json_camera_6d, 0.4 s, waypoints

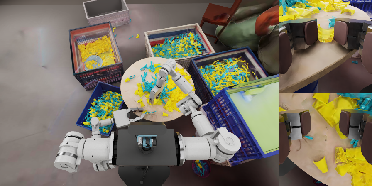R 136 67 1382, -5 45 89, 68 -64 36, 56. L 41 185 1407, 94 -21 28, 32 84 -44, 27. Camera 1354, -1 -46 -89
{"right": {"position": [0.136, 0.067, 1.382], "rotation": [-0.736, -0.619, 0.274, 0.676, -0.644, 0.359], "gripper": 0.056}, "left": {"position": [0.041, 0.185, 1.407], "rotation": [0.143, -0.500, -0.854, 0.323, 0.839, -0.437], "gripper": 0.027}}

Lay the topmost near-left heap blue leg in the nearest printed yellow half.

{"right": {"position": [0.136, 0.040, 1.396], "rotation": [-0.999, -0.017, 0.028, 0.026, -0.923, 0.385], "gripper": 0.056}, "left": {"position": [0.041, 0.185, 1.407], "rotation": [0.143, -0.500, -0.854, 0.325, 0.839, -0.437], "gripper": 0.027}}
